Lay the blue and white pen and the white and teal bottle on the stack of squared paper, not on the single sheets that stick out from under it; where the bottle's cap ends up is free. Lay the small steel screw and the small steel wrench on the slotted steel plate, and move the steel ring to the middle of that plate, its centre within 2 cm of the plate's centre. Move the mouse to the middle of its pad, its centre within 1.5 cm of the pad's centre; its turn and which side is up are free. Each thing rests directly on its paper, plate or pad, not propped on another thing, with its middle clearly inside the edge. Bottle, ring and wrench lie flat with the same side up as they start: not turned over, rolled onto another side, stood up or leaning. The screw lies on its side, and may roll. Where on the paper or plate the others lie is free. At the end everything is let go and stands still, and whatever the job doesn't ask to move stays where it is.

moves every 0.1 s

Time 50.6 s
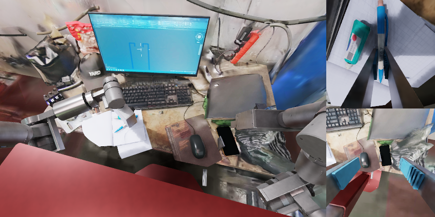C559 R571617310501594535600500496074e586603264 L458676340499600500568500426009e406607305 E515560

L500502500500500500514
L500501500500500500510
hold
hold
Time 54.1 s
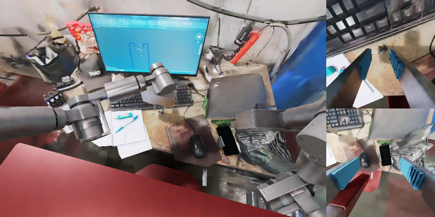C559 R571617310501594535600500496074e586603264 L499670357503600509596500473034e446591312 E515560

L500508498500514500500
L499509497500516500500
L499509497500516500500
L499511499500508500500
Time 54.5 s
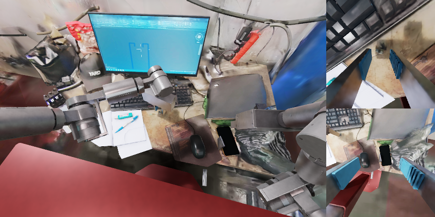C559 R571617310501594535600500496074e586603264 L499673356505599509588500453034e444592312 E515560

L500513499
L500514499
L500508500
L500503500
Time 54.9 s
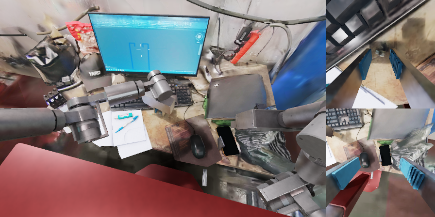C559 R571617310501594535600500496074e586603264 L499678356505600508588500453034e445593312 E515560

L501503500
L500502500500500500466
L500500500500501500466
L500500500500500500483
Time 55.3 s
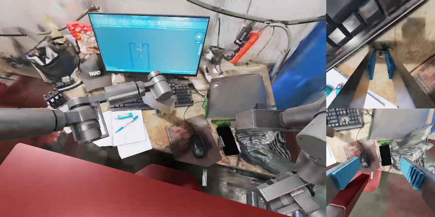C559 R571617310501594535600500496074e586603264 L499678356505600508588500453018e445593311 E515560

L500500500500500500483
L500500500500500500483
L500498500
L500496500
L500487500
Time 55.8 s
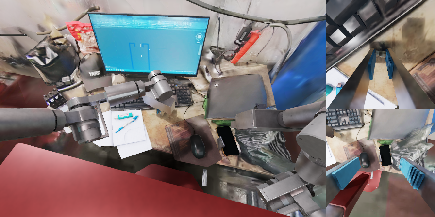C559 R571617310501594535600500496074e586603264 L500677356505600508588500453018e444593312 E515560

L500479500
L484468502500508500490
L469460503500516500490
L457464504500510501490
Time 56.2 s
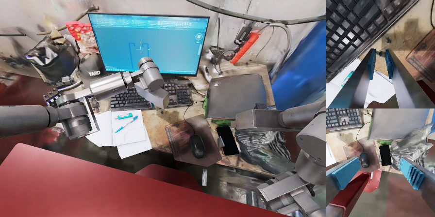C559 R571617310501594535600500496074e586603264 L491662357506599508581500441018e434594315 E515560

L452469504
L450471504
L451472504
L452472504
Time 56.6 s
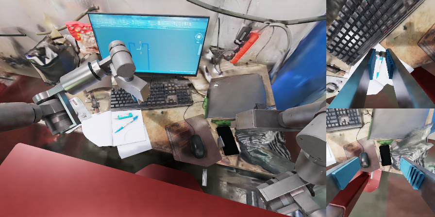C559 R571617310501594535600500496074e586603264 L471649358506600508580500440018e417594318 E515560

L452471504
L472483502
L492496501
hold
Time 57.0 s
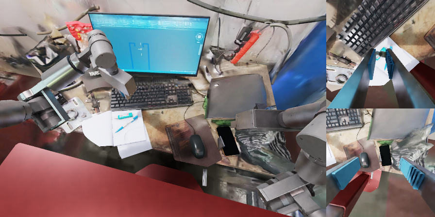C559 R571617310501594535600500496074e586603264 L461644359506600508581500441018e408593318 E515560

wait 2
L494505501499500499490e494502497
L477519502497499498490e480507492
L453534503495499498490e463512484
L432543504495498498490e451512476
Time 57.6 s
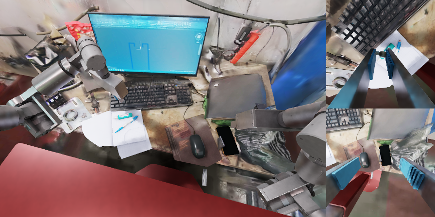C559 R571617310501594535600500496074e586603264 L448654359509600503580495441018e398596314 E515560

L415544505496497498490e443508471
L404538505499498499490e442502468
L401528506503499501490e445495467
L409517507505500503490e453490471
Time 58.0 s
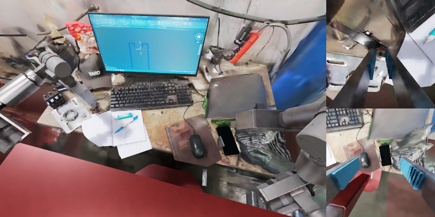C559 R571617310501594535600500496074e586603264 L409668362509599504581495441018e376597301 E515560

L427507506505500504490e466488479
L456502504503500503490e480492487
L483500501e492496495
L497499500
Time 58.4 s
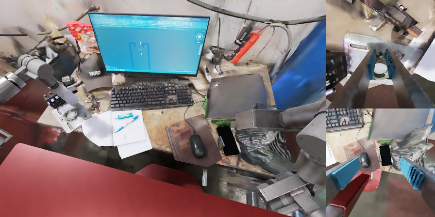C559 R572617310501594535600500496074e586603264 L393669363506600508581500441018e368594296 E515560

hold
hold
hold
L500506500
L500512500
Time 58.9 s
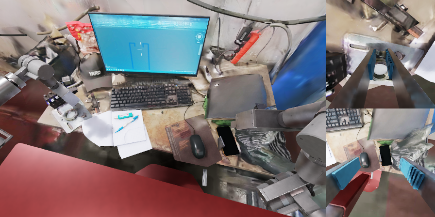C559 R572617310501594535600500496074e586603264 L392670363506599508581500441018e368594296 E515560

L500514500
L500514500
L500512500
L500508500
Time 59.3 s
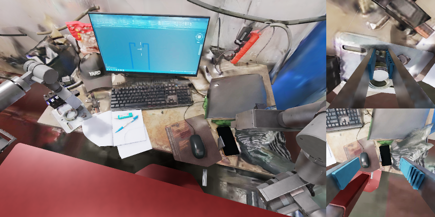C559 R571617310501594535600500496074e586603264 L392676363506600508581500441018e370596296 E515560

L500505500
L500502500500500500514
L500500500500500500510
hold
